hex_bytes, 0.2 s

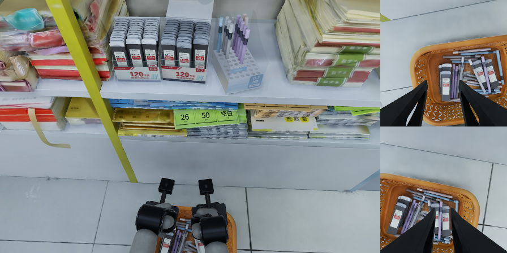R 56 866 248, -3 90 44, 99 -3 12, 21. L -83 872 241, 7 95 31, 98 0 -21, 45. Base. Camera 1078, 0 83 56, 100 0 0

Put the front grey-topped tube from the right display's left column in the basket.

85080978F7FE81B803C1F84680178C7FB8217FC7FF800800800
